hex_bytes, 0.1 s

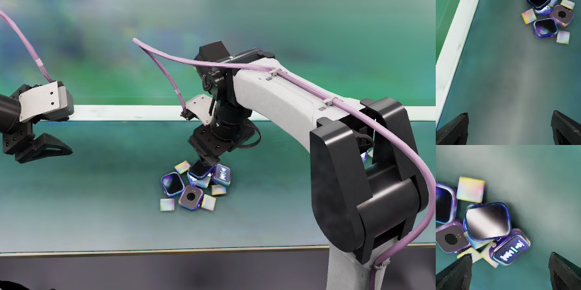R 38 635 350, -11 99 0, 73 8 68, 62. L -242 565 340, 59 79 18, 28 1 -96, 67. Camera 715, 5 86 50, 100 -6 0

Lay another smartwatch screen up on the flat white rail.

7F77EF8098098057EF4CA8008008008008008003E1
